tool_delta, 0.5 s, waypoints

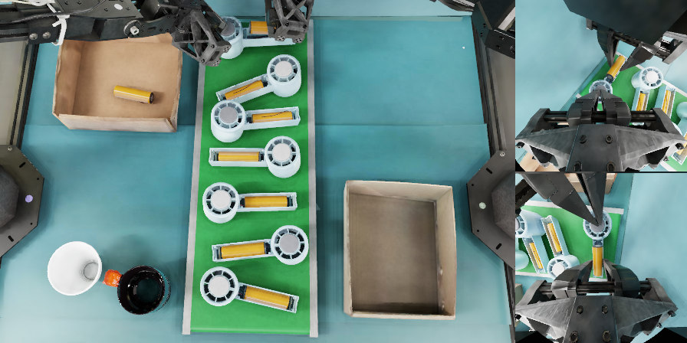R 20 695 467, -30 95 -5, -8 3 100, 20. L -70 684 459, 57 72 40, 59 -1 -81, 0. Camera 781, -1 96 27, 100 1 0

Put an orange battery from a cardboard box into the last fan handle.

R505502491499503500480 L492498503500497500500
